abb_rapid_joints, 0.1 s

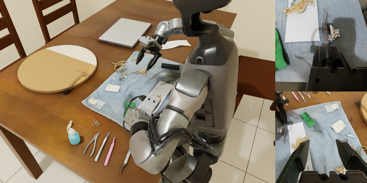R joints -38 -65 18 -21 38 40 55, 265 -97 118, 19 71 -67, 96 -27 -1, 53. L joints -16 70 -39 -36 -16 24 -45, 130 70 10, -8 -66 -75, -99 10 1, 8. Camera -87 554 661, 37 -63 -68, -87 -50 0
T_ROB_R: MoveAbsJ [-38.4,-64.7,18.1,-21.0,37.5,39.6,54.6], vmax, fine, tool0;
T_ROB_R: g_MoveTo 53.2;
T_ROB_L: MoveAbsJ [-16.2,70.3,-39.1,-36.4,-16.0,23.7,-44.9], vmax, fine, tool0;
T_ROB_L: g_MoveTo 7.6;

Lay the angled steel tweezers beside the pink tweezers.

T_ROB_R: g_MoveTo 53.6;
T_ROB_L: MoveAbsJ [-15.1,76.8,-32.0,-42.7,-24.2,25.4,-45.6], vmax, fine, tool0;
T_ROB_L: g_MoveTo 0.0;
